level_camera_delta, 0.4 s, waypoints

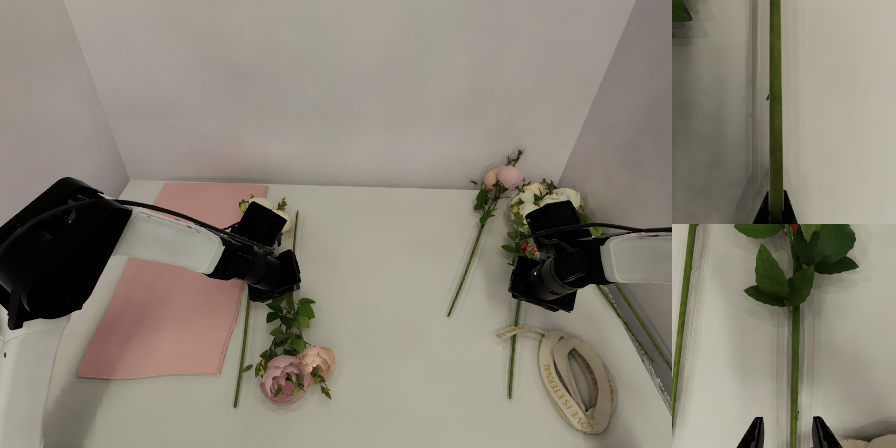R 359 625 521, 7 87 49, 94 11 -33, 30. L -72 669 570, 43 80 42, 87 -50 6, 4. Camera 691, 1 66 75, 100 -1 0

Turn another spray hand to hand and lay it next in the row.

R499501501499499501501 L499501499500500500496
